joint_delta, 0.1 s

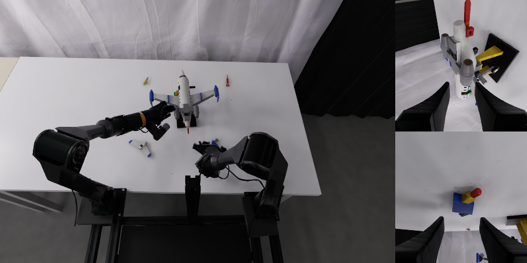R joints 61 106 -36 -70 47 -32, 234 -116 37, 67 -21 -71, 31 95 2, 52. L joints -21 88 -33 56 -35 69, 326 76 165, 59 -68 -44, -6 50 -86, 36. Camera -191 -29 918, 49 -1 -87, 2 -100 2

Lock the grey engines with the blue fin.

R486517505465479524499 L500500500500500500501
